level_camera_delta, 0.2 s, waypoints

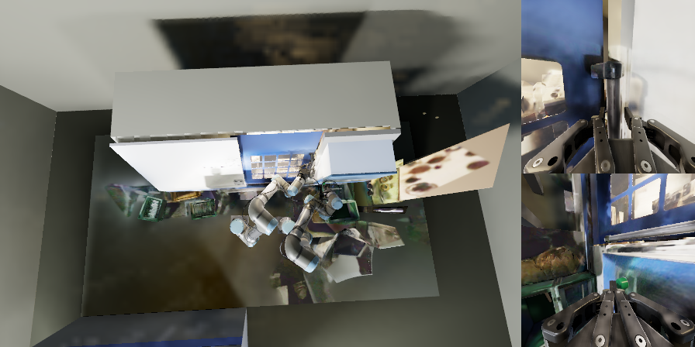R 550 1753 172, -3 87 50, -3 -50 87, 0. L 431 1674 347, 61 27 75, 79 -22 -57, 41. Camera 2226, 0 99 16, 100 0 0

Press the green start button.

R500500503500500500500 L500500500500500500506
